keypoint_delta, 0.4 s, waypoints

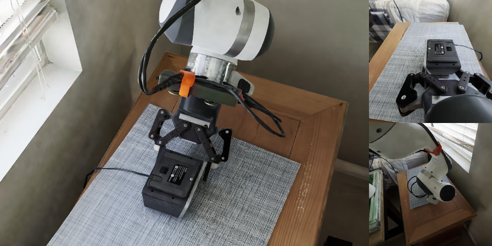R -6 728 434, -28 64 -72, -93 0 36, 87. Camera 748, 0 80 60, 100 0 0

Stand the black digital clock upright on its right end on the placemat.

R502494502460503517540502485
